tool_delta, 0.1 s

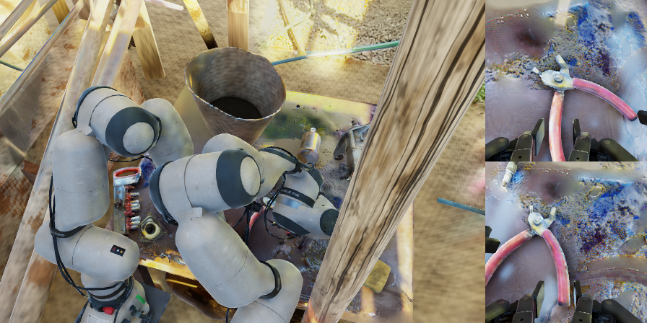R 160 1161 685, -18 85 50, 98 14 11, 39. L 39 1163 747, 44 88 20, 74 -23 -63, 38. Camera 1224, 0 77 64, 100 0 0

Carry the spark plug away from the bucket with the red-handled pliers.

R500500500 L505501501500501501501
